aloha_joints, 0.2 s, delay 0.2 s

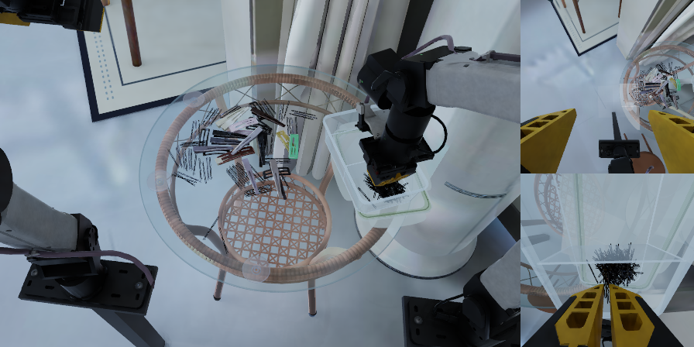R joints 32 94 61 -59 1 9, 230 -168 63, -2 -2 -100, 38 -92 1, 5. L joints 13 77 98 -85 8 13, 273 349 310, 46 -2 -89, -3 -100 1, 94. Camera -199 1 695, 54 7 -84, 12 -99 0
[0.220, 1.346, 1.715, -1.479, 0.131, 0.219, 1.00, 0.554, 1.641, 1.068, -1.028, 0.011, 0.166, 0.05]

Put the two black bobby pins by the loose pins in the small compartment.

[0.220, 1.346, 1.715, -1.479, 0.131, 0.219, 1.00, 0.541, 1.655, 1.030, -0.965, 0.008, 0.144, 0.00]
